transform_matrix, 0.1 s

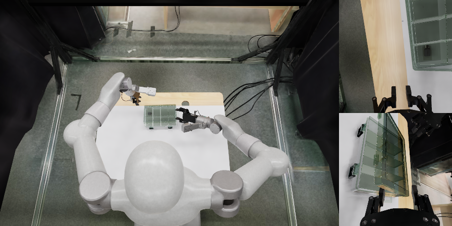R 443 -74 89, 40 81 -43, 70 3 71, 50. L 544 166 89, 9 -20 -98, -99 5 -10, 18. Camera 2 -37 1374, 33 1 -94, 0 -100 -1
right matrix: -0.589 0.705 0.396 0.443 0.585 0.034 0.810 -0.074 0.558 0.709 -0.432 0.089; gripper: 0.050
left matrix: -0.069 -0.994 0.086 0.544 -0.978 0.051 -0.202 0.166 0.196 -0.098 -0.976 0.089; gripper: 0.018

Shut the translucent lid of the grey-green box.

right matrix: -0.589 0.706 0.393 0.437 0.579 0.030 0.815 -0.075 0.563 0.708 -0.427 0.067
left matrix: -0.067 -0.994 0.088 0.547 -0.978 0.048 -0.201 0.158 0.195 -0.100 -0.976 0.085; gripper: 0.019
